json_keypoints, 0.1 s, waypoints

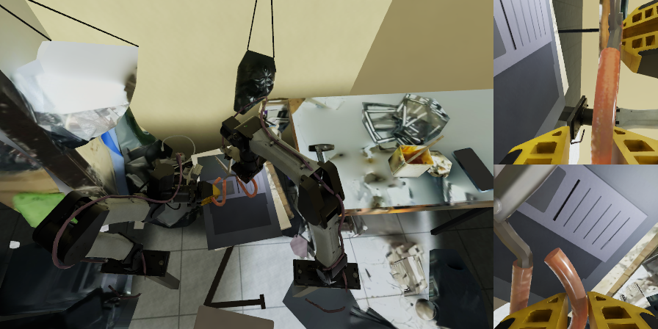R 271 -45 127, -2 -2 -100, 77 -63 0, 13. L 209 63 107, 17 -94 -28, 1 -28 96, 23. Camera -159 -50 947, 50 2 -86, 6 -100 1
{"right": {"points": [273.6, -42.1, 247.1, 258.6, -34.1, 127.2, 284.1, -55.0, 127.1]}, "left": {"points": [187.8, 176.4, 140.0, 208.9, 56.9, 127.6, 208.7, 69.1, 85.9]}}

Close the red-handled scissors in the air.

{"right": {"points": [272.8, -42.7, 250.0, 263.6, -38.1, 130.0, 279.0, -50.8, 130.0]}, "left": {"points": [157.1, 148.1, 148.2, 217.0, 44.0, 133.2, 214.7, 52.2, 101.8]}}
